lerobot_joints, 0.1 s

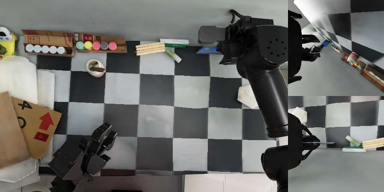R joints -31 -39 35 -67 38 16 77, 512 -390 111, 8 -1 -100, 99 -10 8, 5. L joints 10 56 -68 -128 157 -22 -26, 245 35 157, 74 -61 -28, 59 37 72, 39. Camera 306 -57 862, 6 -4 -100, -8 -100 4
{"right_j1.pos": -31.3, "right_j2.pos": -38.9, "right_j3.pos": 35.3, "right_j4.pos": -67.4, "right_j5.pos": 38.0, "right_j6.pos": 16.0, "right_j7.pos": 77.1, "right_grip.pos": 5, "left_j1.pos": 10.1, "left_j2.pos": 55.5, "left_j3.pos": -68.3, "left_j4.pos": -128.3, "left_j5.pos": 156.6, "left_j6.pos": -21.9, "left_j7.pos": -26.0, "left_grip.pos": 38}

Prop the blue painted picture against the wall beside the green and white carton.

{"right_j1.pos": -30.1, "right_j2.pos": -39.2, "right_j3.pos": 34.7, "right_j4.pos": -68.7, "right_j5.pos": 37.9, "right_j6.pos": 16.3, "right_j7.pos": 74.7, "right_grip.pos": 19, "left_j1.pos": 10.1, "left_j2.pos": 55.5, "left_j3.pos": -68.3, "left_j4.pos": -128.3, "left_j5.pos": 156.6, "left_j6.pos": -21.9, "left_j7.pos": -26.0, "left_grip.pos": 38}
